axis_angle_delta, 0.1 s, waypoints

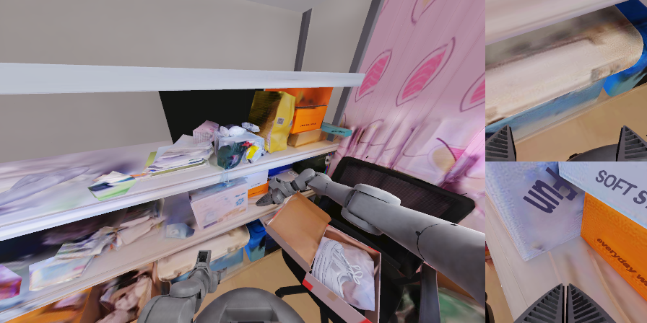R 626 -66 255, 12 73 -67, 99 -16 0, 3. L 328 169 153, 53 0 -85, -1 -100 0, 119. Base. Camera 42 26 891, 86 0 -50, 0 -100 0

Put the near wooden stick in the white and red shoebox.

right position: 0.0 -0.1 -0.2; rotation: -0.62 -0.40 -0.68 0.8; gripper: 0.0
left position: 0.0 0.0 -0.1; rotation: -0.59 0.74 -0.30 0.3
base: 0.0 0.0 -0.1
